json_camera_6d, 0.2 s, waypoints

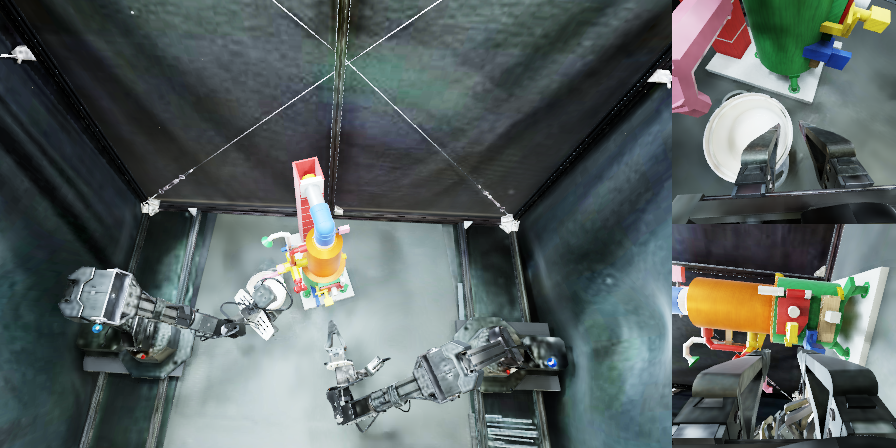R -9 268 1092, -13 -90 42, 5 41 91, 23. L -166 231 1189, 57 -12 82, 64 68 -34, 26. Camera 1226, 4 -44 -90
{"right": {"position": [-0.009, 0.268, 1.092], "rotation": [0.990, -0.140, 0.008, 0.051, 0.412, 0.910], "gripper": 0.023}, "left": {"position": [-0.166, 0.231, 1.189], "rotation": [0.517, -0.719, -0.465, 0.642, 0.685, -0.345], "gripper": 0.026}}

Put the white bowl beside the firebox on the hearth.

{"right": {"position": [-0.009, 0.268, 1.092], "rotation": [0.991, -0.136, 0.016, 0.042, 0.413, 0.910], "gripper": 0.024}, "left": {"position": [-0.203, 0.238, 1.140], "rotation": [0.519, -0.721, -0.459, 0.645, 0.683, -0.342], "gripper": 0.026}}
